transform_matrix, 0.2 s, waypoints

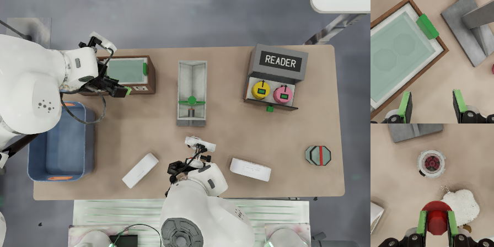R 380 -13 160, 23 -7 -97, -28 -96 0, 23. L 628 204 192, 7 -41 -91, -55 -78 31, 49. Camera 457 -1 845, 8 1 -100, -2 -100 -1
right matrix: 0.933 -0.276 0.232 0.380 -0.267 -0.961 -0.068 -0.013 0.242 0.002 -0.970 0.160; gripper: 0.023
left matrix: 0.835 -0.546 0.066 0.628 -0.477 -0.778 -0.409 0.204 0.275 0.310 -0.910 0.192; gripper: 0.049

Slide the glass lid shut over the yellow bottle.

right matrix: 0.933 -0.276 0.231 0.380 -0.268 -0.961 -0.067 -0.014 0.241 0.001 -0.971 0.160; gripper: 0.000
left matrix: 0.929 -0.343 0.137 0.658 -0.303 -0.921 -0.245 0.236 0.210 0.186 -0.960 0.206; gripper: 0.045
